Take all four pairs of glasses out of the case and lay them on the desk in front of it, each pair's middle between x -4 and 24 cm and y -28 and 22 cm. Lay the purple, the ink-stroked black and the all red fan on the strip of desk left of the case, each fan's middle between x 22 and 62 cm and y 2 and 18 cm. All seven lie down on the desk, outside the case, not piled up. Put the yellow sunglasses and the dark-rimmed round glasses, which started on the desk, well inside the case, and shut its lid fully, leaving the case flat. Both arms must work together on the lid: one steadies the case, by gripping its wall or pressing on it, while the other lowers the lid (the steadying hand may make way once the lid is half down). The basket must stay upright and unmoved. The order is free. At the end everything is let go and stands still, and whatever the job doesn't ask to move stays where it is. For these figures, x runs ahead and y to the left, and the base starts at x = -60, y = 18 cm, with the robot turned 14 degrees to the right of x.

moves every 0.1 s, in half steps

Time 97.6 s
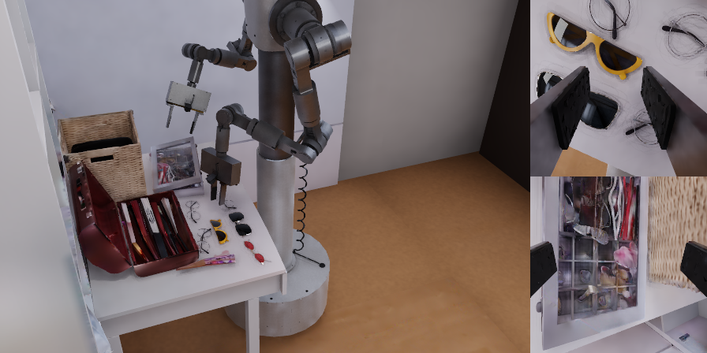C534 R413773737472585455411459480094e481735828 L456796646490598482427505568037e537736638 E500550

L462476489504484501500
L488492499
hold
hold
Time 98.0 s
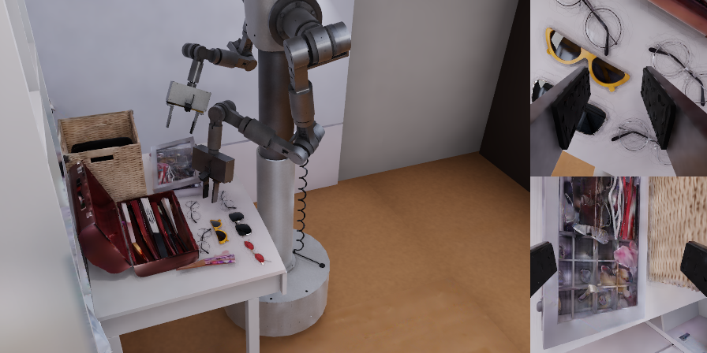C534 R413773737472585455411459480094e481735828 L451793645489598483424503565037e530736636 E500550

hold
L494502500500498500500e492500500
L478508496500492500500e477498493
L458514492502484501500e458498486
L439520487503476503500e441496481
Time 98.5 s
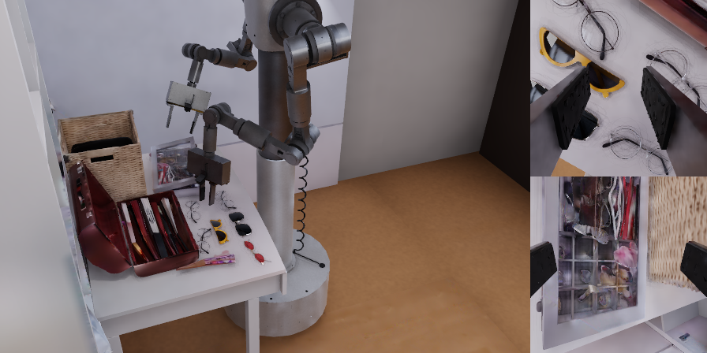C534 R413773737472585455411459480094e481735828 L446796644491598483419503558037e524735634 E500550

L424522483505468504500e428490475
L417522479505462504500e416486472
L410520474507456504500e409478470
L404516471510452503500e403472468
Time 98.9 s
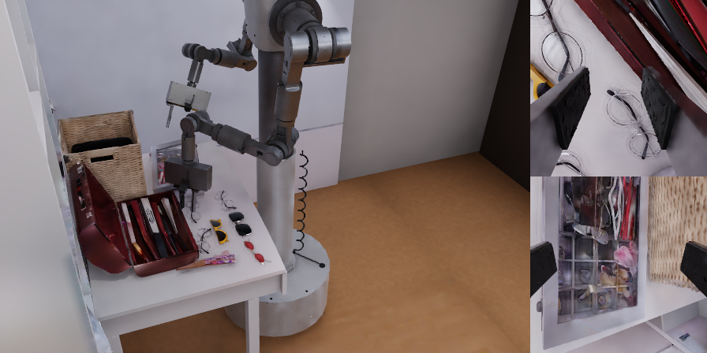C534 R413773737472585455411459480094e481735828 L428801640494599485405499530037e507732629 E500550

L404510471510450501500e400464470
L407500469510448501500e402458470
L416496472510446501500e413458471
L421490478512448501500e420456473
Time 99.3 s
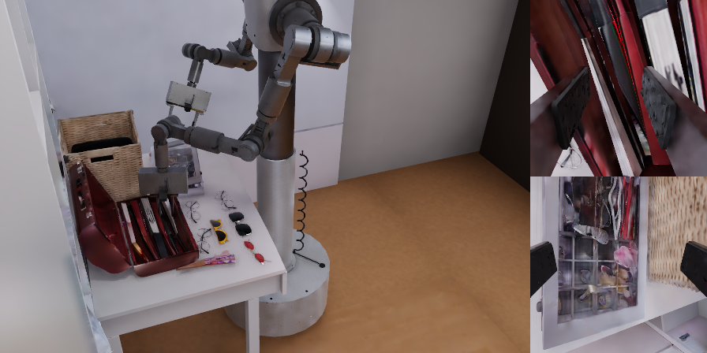C534 R413773737472585455411459480094e481735828 L410802634498600492401498489037e488724623 E500550

L433484481513456499500e431458478
L446484487511462499500e447462483
L459486490506472500500e460472487
L476490495504484501500e479484492
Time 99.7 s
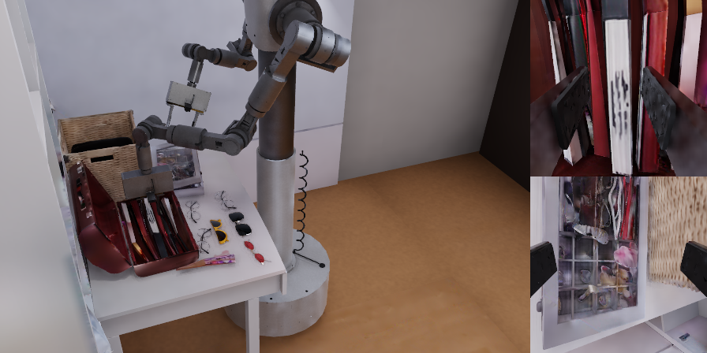C534 R413773737472585455411459480094e481735828 L400799631500600498406499465037e477716619 E500550

L490496497502494501500e494494498
hold
hold
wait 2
L498510508
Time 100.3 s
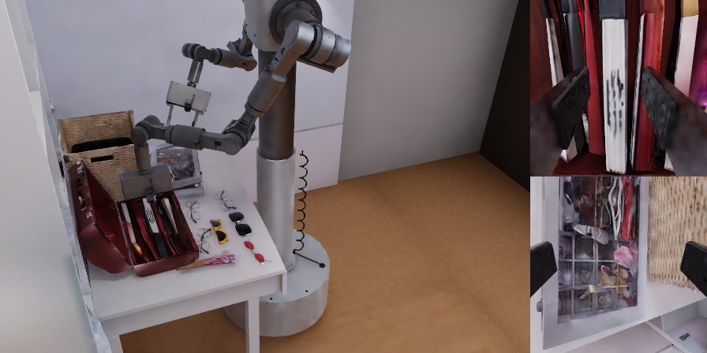C534 R413773737472585455411459480094e481735828 L399800631500600499407500463037e476716619 E500550

L496520513
L494522515
L494520513e488492484
L496522507e488492476
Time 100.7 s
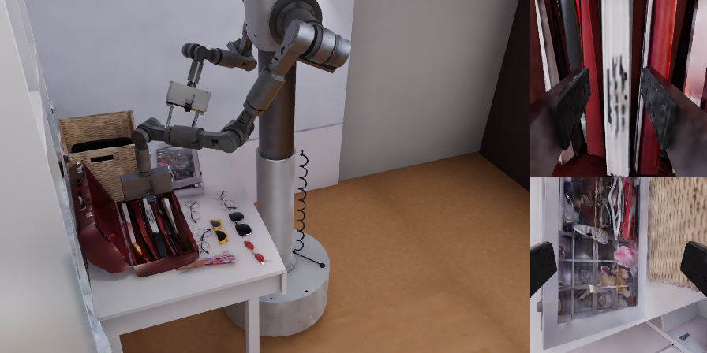C534 R413773737472585455411459480094e481735828 L398804635500600500407500463037e474714619 E500550

L499526502
L499526498
L500526500
L500516500
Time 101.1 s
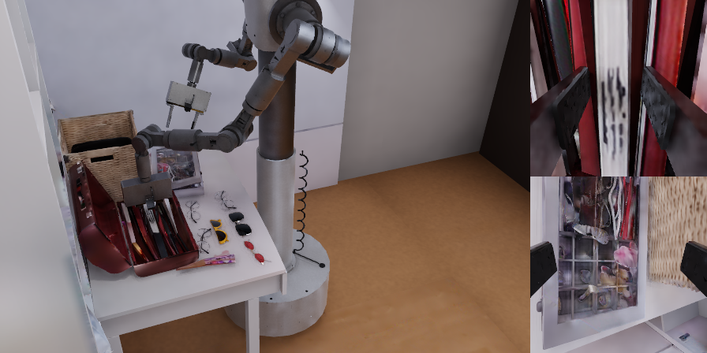C534 R413773737472585455411459480094e481735828 L397809634500600499407499463037e473713618 E500550

L499510502e493494481
L499508502e492494477
L499504498500500500477
L501502498500500500478
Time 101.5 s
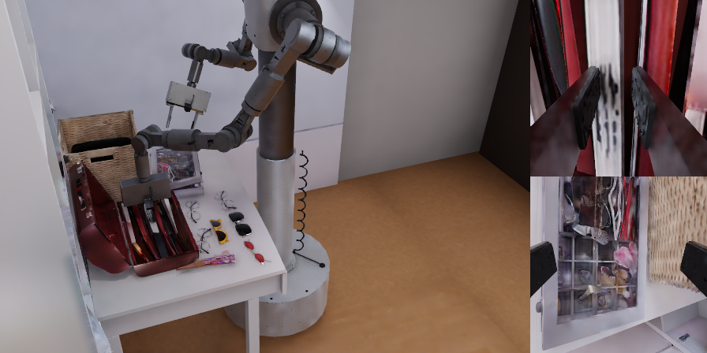C534 R413773737472585455411459480094e481735828 L396809634499600499407498463020e472712615 E500550

L510506503501500498492
hold
hold
hold
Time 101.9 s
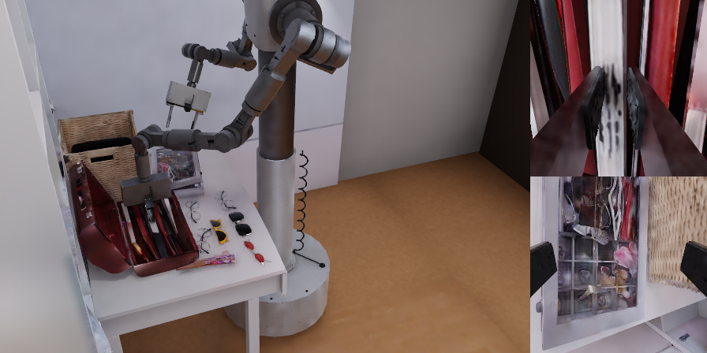C534 R413773737472585455411459480094e481735828 L397809634499600499407498463016e472712615 E500550

hold
L501478502
L500454500
L504436493500504500500
L506422485500506500500
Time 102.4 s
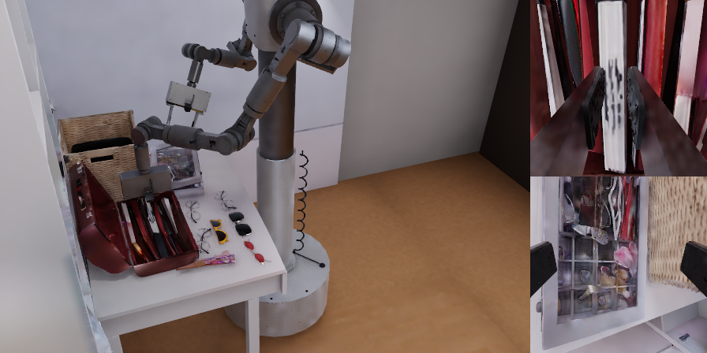C534 R413773737472585455411459480094e481735828 L398801634499600499407499464016e473713613 E500550

L516434459500520500500e510502434
L525448434500534500500e516500413
L528454423498536499500
L527454427498536501500
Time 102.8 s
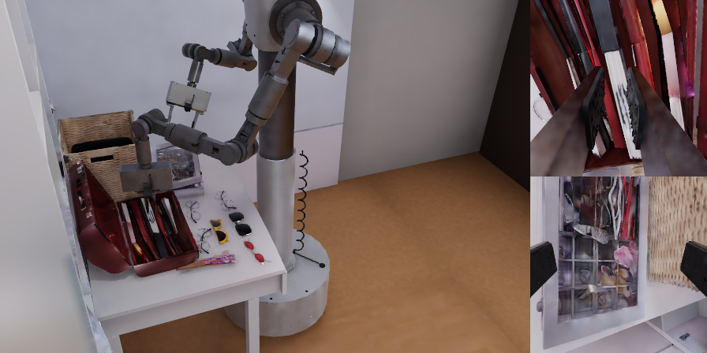C534 R413773737472585455411459480094e482735828 L402788623499600499401499485015e476714598 E500550

L525452426498536501500
L526452424498534501500
L527452425498534499500
L527452427498536499500
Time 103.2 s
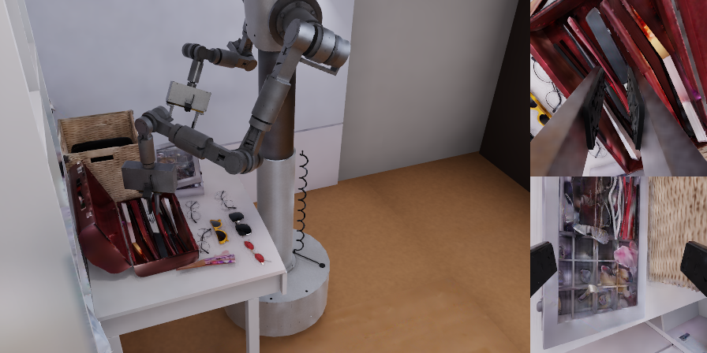C534 R413773737472585455411459480094e481735828 L409777606499600498401499516015e482711581 E500550

L525452426498536501500
L526452424498536501500
L515472454498518499500
L504494487
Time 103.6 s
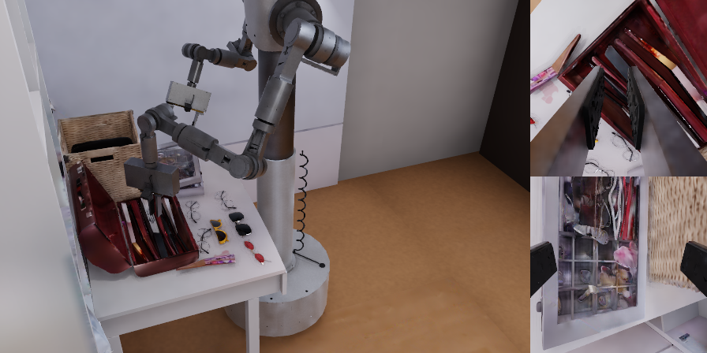C534 R413773737472585455411459480094e481735828 L413769593498600496406499535015e485707568 E500550

hold
hold
hold
L496504505500498500500e499502504
L488520521502488501500e491506516
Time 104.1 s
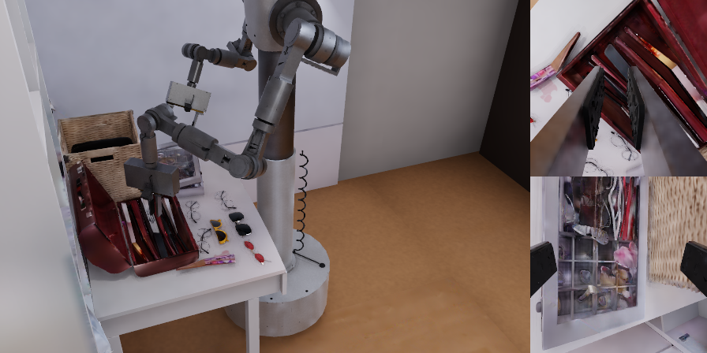C534 R413773737472585455411459480094e481735828 L413770595498600497405499532015e485707570 E500550

L477540543504474499500e482510534
L470556562504464499500e473512552
L466566576502458499500e467512563
L465570586502456499500e465510573
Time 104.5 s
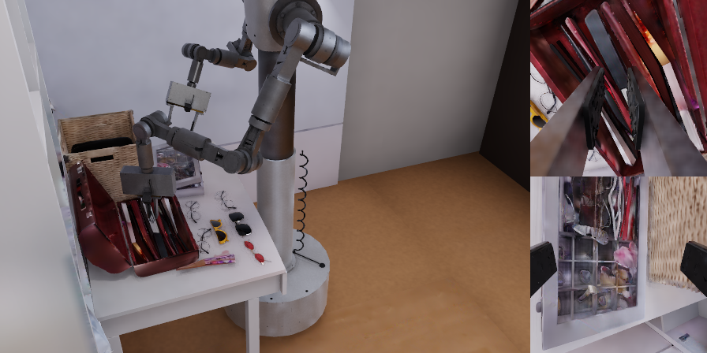C534 R413773737472585455411459480094e481735828 L407783608499600499400499503015e480709581 E500550

L468568591502456499500e465508577
L471562585502456499500e468504576
L478556579501460498500e471502571
L483546568498466499500e476498562
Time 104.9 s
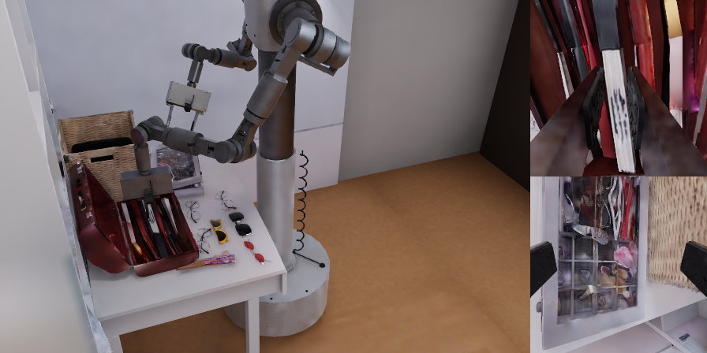C534 R413773737472585455411459480094e481735828 L402795623501600500403501474015e474710595 E500550

L487534554499476502500e482498547
L493520531500488500500e492500527
L499506512e495498511
hold
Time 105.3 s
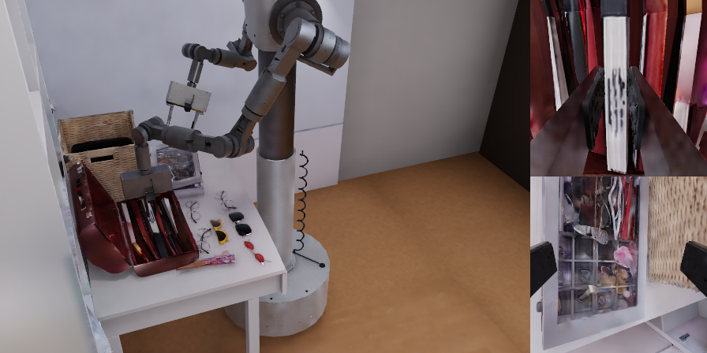C534 R413773737472585455411459480094e481735828 L400799631500600500407500463015e471710601 E500550

hold
hold
hold
L499504502500500500519
L496510505500498500519
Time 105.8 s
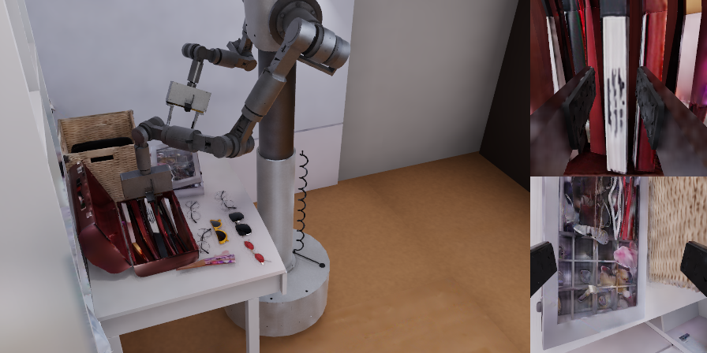C534 R413773737472585455411459480094e481735828 L400800631500600499407500463032e471710602 E500550

L496514507500500500505
L497514510
L498508506
L497508503
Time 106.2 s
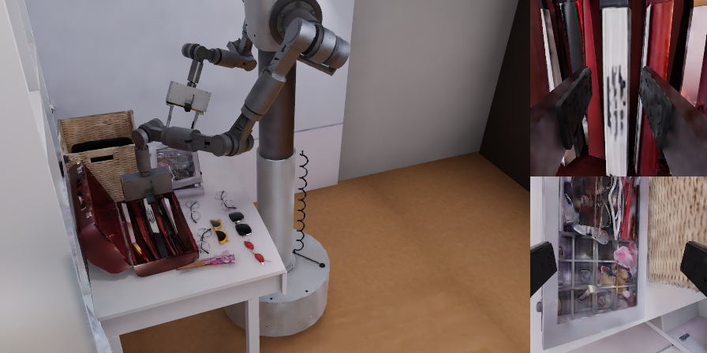C534 R413773737472585455411459480094e481735828 L399802633500600500407500463034e470710604 E500550

L496512505
L498510508
L499510504
L499510502
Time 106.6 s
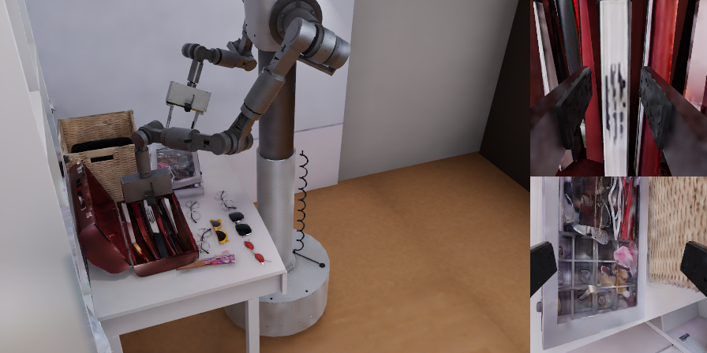C534 R413773737472585455411459480094e481735828 L399805634500600500407500463034e470709605 E500550

L499510502
L500508500
L500508500
L499508502
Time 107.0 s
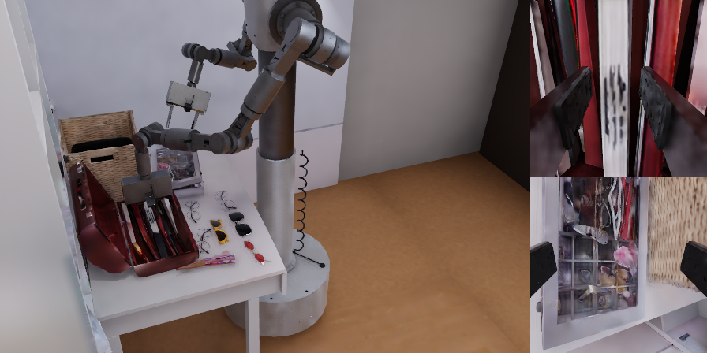C534 R413773737472585455411459480094e481735828 L398806634500600500407500463034e469709606 E500550

L498506499
L500506500
L499508502
L499508502
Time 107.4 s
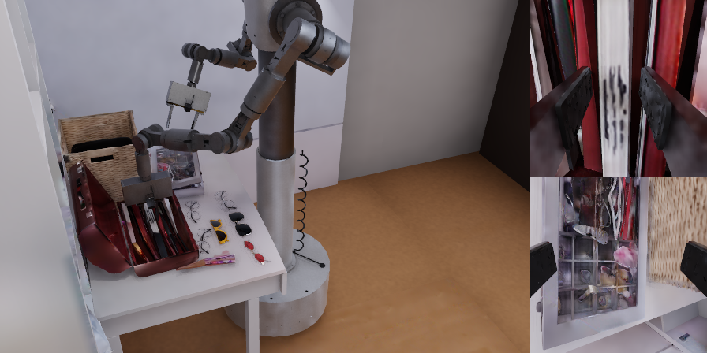C534 R413773737472585455411459480094e481735828 L398808634500600499407500463034e469709607 E500550

L500506500
L500506500
L500506500
L500508500
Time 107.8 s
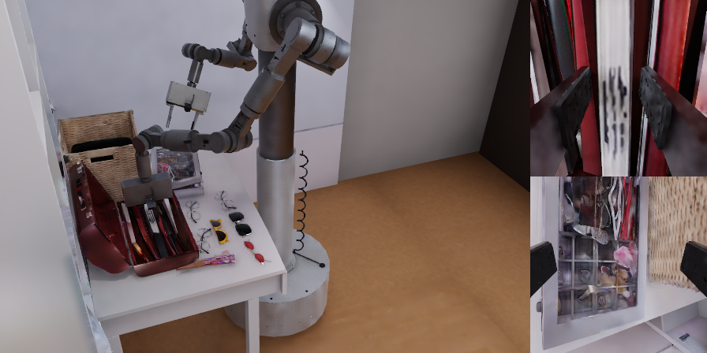C534 R413773737472585455411459480094e481735828 L398809634500600499407500463034e469709607 E500550

L500506500
hold
hold
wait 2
L498504499
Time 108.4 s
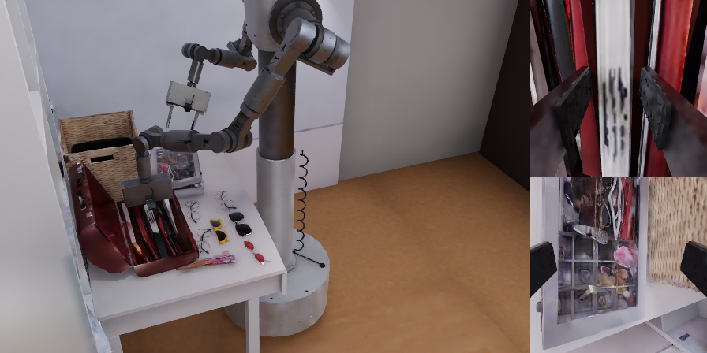C534 R413773737472585455411459480094e481735828 L398810634500600499407500463034e469709608 E500550

L500506500
L499504502
L500506500
L500506500
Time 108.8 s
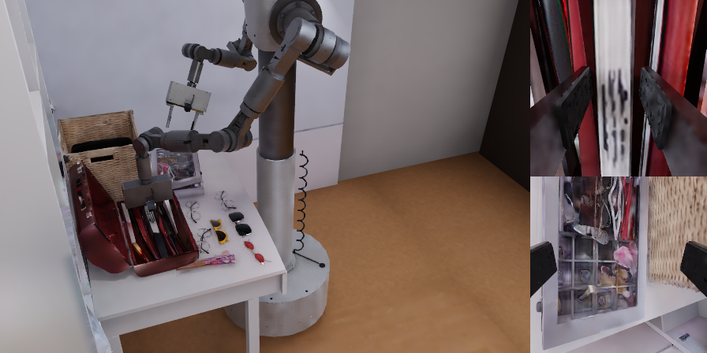C534 R413773737472585455411459480094e481735828 L398811634500600499407500463034e469709608 E500550

L500504500
L500504500
L500506500
L500506500
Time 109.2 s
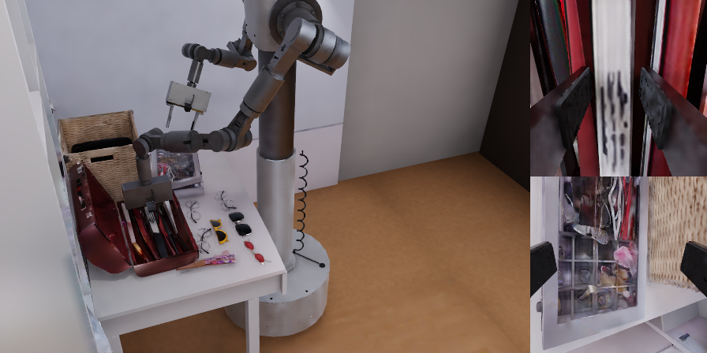C534 R413773737472585455411459480094e481735828 L398812634500600499407500463034e468709609 E500550

L500500500
L500500500
hold
hold
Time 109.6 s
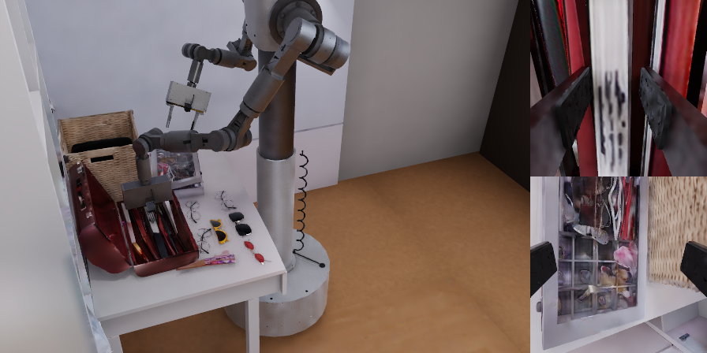C534 R413773737472585455411459480094e481735828 L398812634500600499407500463034e468709609 E500550

L502500501500500500480
L504500501500498500480
L502478501500498500487
L500456500500500500488
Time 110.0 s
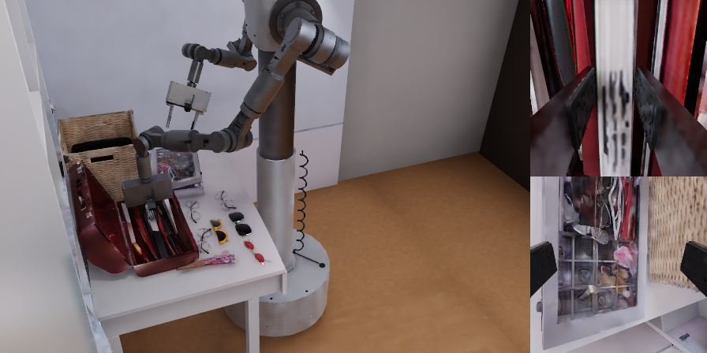C534 R413773737472585455411459480094e481735828 L398809635500600499407500463027e469709607 E500550

L502438494500502500488
L505426491
L514438466500516500490
L520452443498532501490
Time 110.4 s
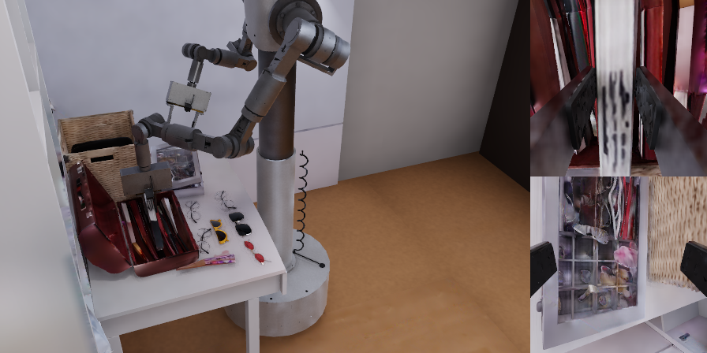C534 R413773737472585455411459480094e481735828 L400795630500600499404499472027e471709598 E500550

L523456434498534501490
L523458432498532499490
L525458432498532499490e527498441
L523454432498532501490e529498440
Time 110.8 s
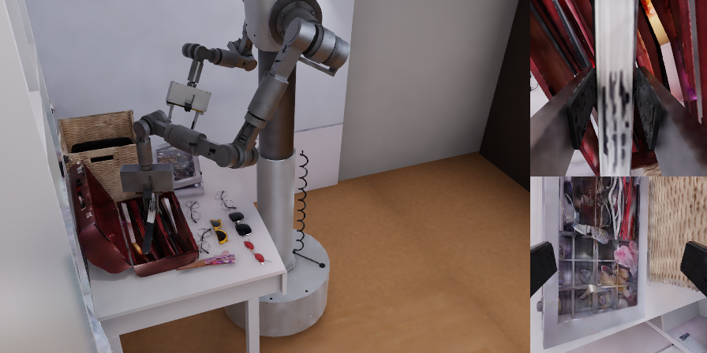C534 R413773737472585455411459480094e482735828 L404785616499600498400499498027e476708584 E500550

L525456432498532501490
L525458432498532499490
L526456430500532500490
L524454430499532502490
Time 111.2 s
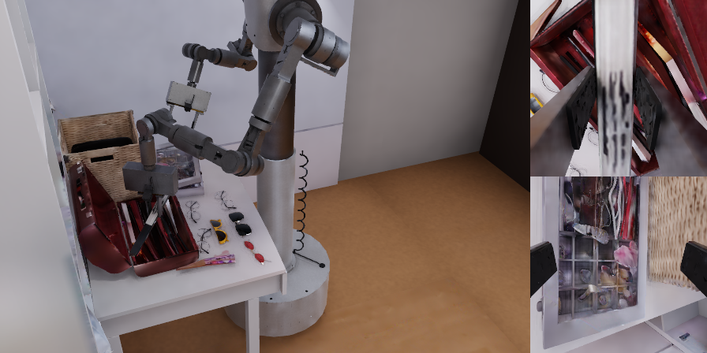C534 R413773737472585455411459480094e482735828 L410776602498600498403499523027e481704570 E500550

L516474459498518499490
L503494490e502502499
Le502508507
hold
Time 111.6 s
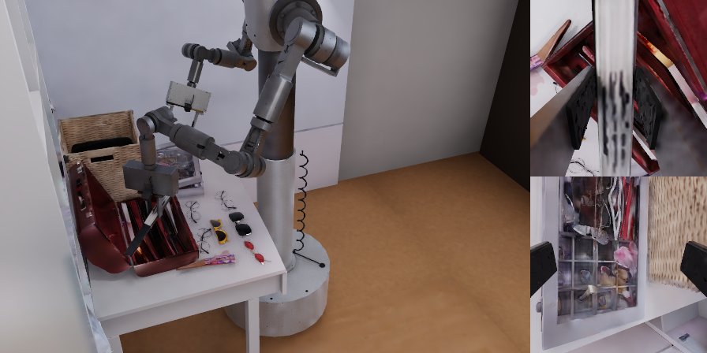C534 R413773737472585455411459480094e481735828 L411773598498600497404499527027e482703567 E500550

hold
hold
L502504499500502500490e505502497
L503512490500508500490e510504494
L505522483500516500490e515506492
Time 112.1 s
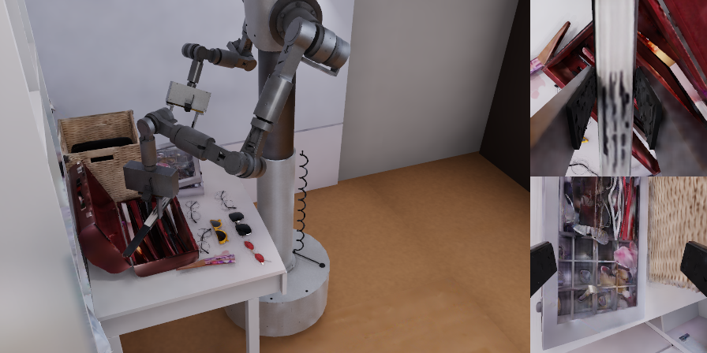C534 R413773737472585455411459480094e481735828 L411774598498600497405499531027e483703566 E500550

L509532476502522501490e520506487
L511538468502528501490e525508484
L511544460500532500490e528508483
L515550454500536500490e530506482
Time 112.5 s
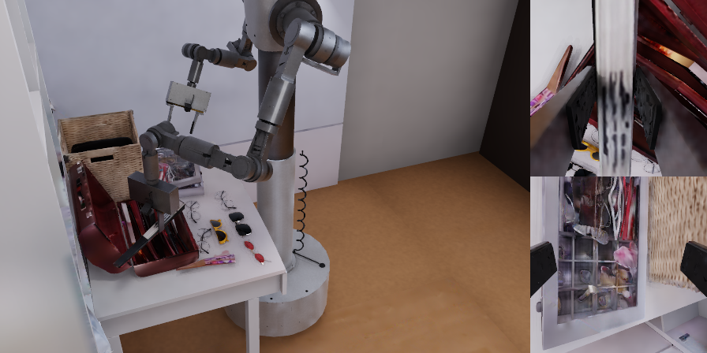C534 R413773737472585455411459480094e481735828 L413782591497600498414498550027e488704563 E500550

L518550451499538502490e533506480
L519550449498540501490e533506480
L521550448498540501490e532504482
L521546450498536501490e532504482
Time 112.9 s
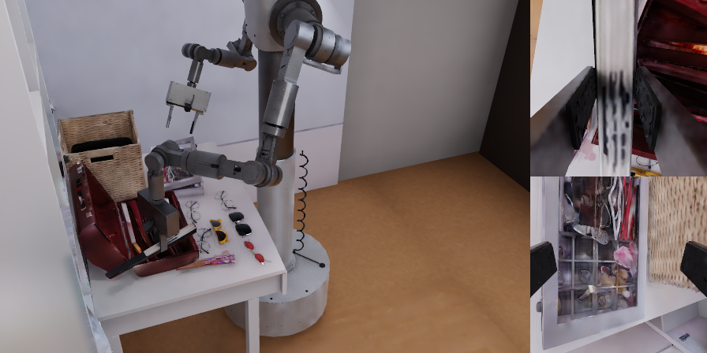C534 R413773737472585455411459480094e481735828 L417794579495600498436498577027e495706558 E500550

L520540452498534501490e528502483
L519536455498532501490e527502485
L518530459496524501490e522502488
L514520473498518501490e517502492
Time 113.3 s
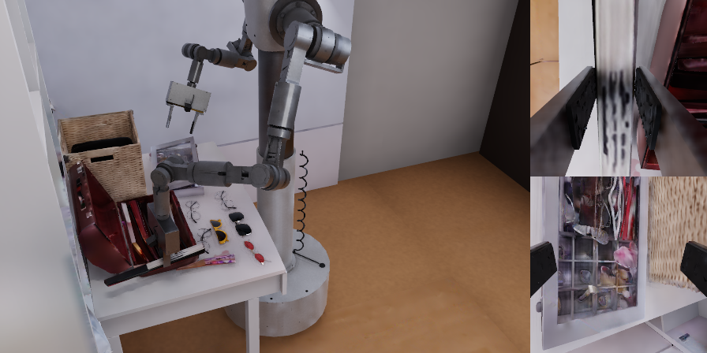C534 R413773737472585455411459480094e481735828 L421801570494600497454500589027e500706556 E500550

L509512484498512499490e510500494
L504506493e502500499
hold
hold
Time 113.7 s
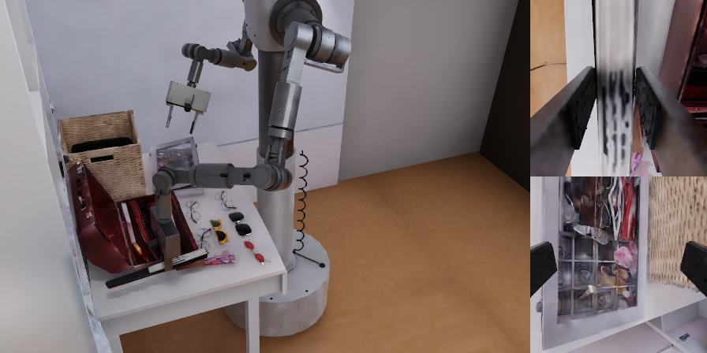C534 R413773737472585455411459480094e481735828 L422802569494600497457501590027e501706555 E500550

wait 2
L500512500
L500524500500504500490
L499526502
L500526500500504500490
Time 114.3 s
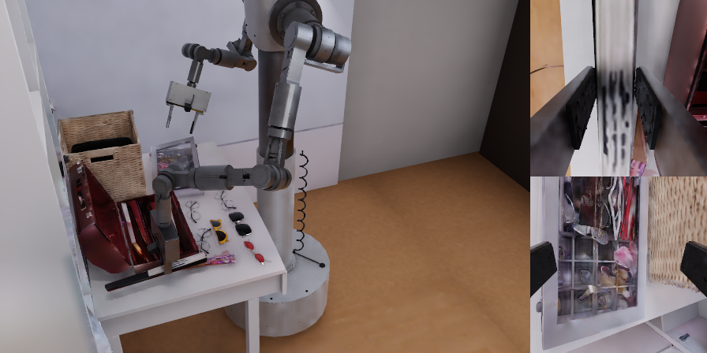C534 R413773737472585455411459480094e481735828 L422806568494600496459501591027e501707556 E500550

L500528500500506500490
L499528502
L500528500500504500490
L500528500
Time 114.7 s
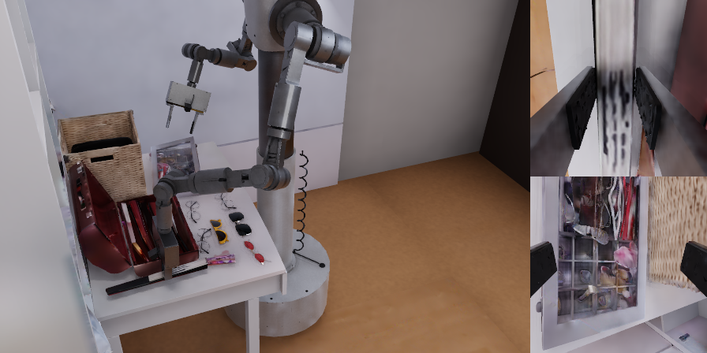C534 R413773737472585455411459480094e481735828 L422812568494600497462501592027e500708558 E500550

L500528500502504501490
L499528502502506501490
L501516502
L501506502
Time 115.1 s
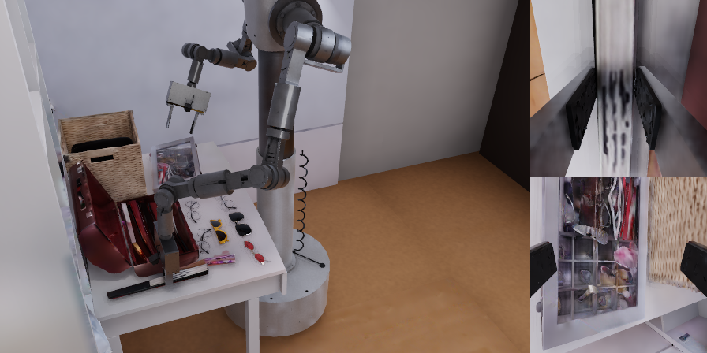C534 R413773737472585455411459480094e481735828 L422817568494600497465500594027e499709560 E500550

L500506500
L500504500500500500514
L499502502500500500508
hold
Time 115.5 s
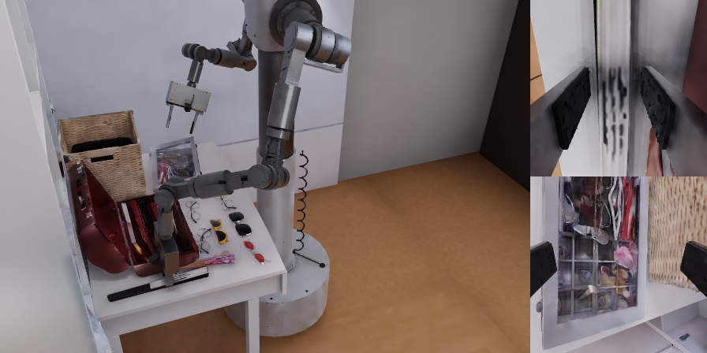C534 R413773737472585455411459480094e481735828 L422817568493600497465500594036e499710560 E500550

hold
hold
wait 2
L500476500
L500454500
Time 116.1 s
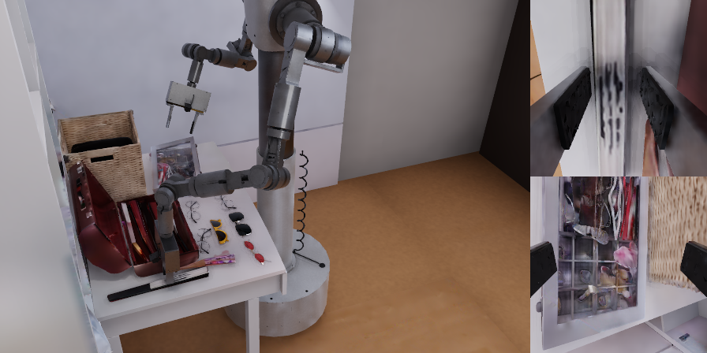C534 R413773737472585455411459480094e481735828 L422815569494600498465500594036e500709560 E500550

L496442515499490502495
L492436535501482502495
L486440556503474505500
L485450566504466507500
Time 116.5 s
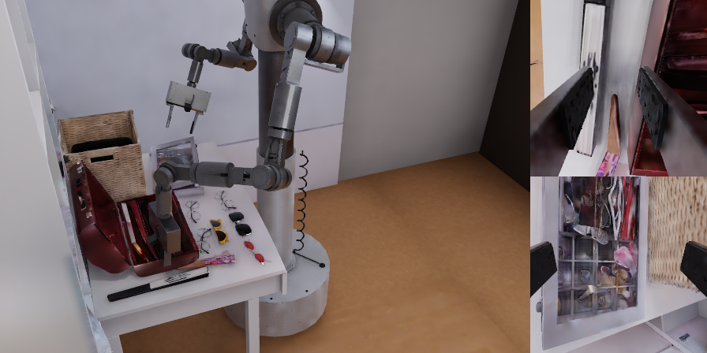C534 R413773737472585455411459480094e481735828 L420801577491600498449497586032e501709559 E500550

L484454570504466507500
L487456573505466505500
L483452574505466505500
L483452574505468505500
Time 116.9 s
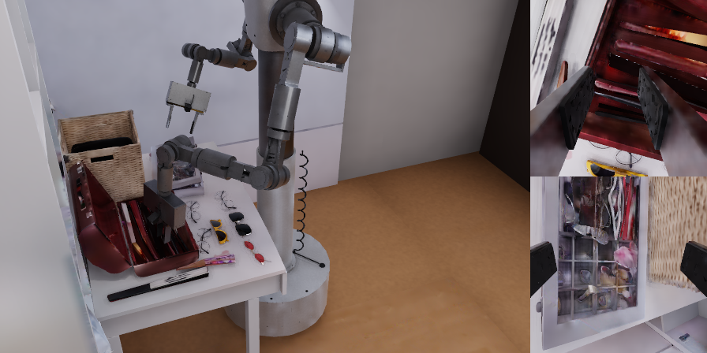C534 R413773737472585455411459480094e481735828 L416791593487599498428492569032e500714566 E500550

L490474541503482505500
L499494512
hold
hold
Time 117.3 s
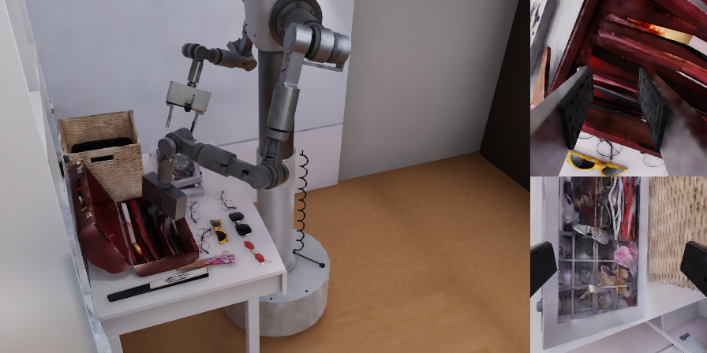C534 R413773737472585455411459480094e481735828 L415789597485599499426489566032e499716570 E500550

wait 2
L499502502e497500503
L497506510500494500500e495504509
L495512519502486501500e494510521
L491518531502480501500e493514531
L491522539501474502500e491516539
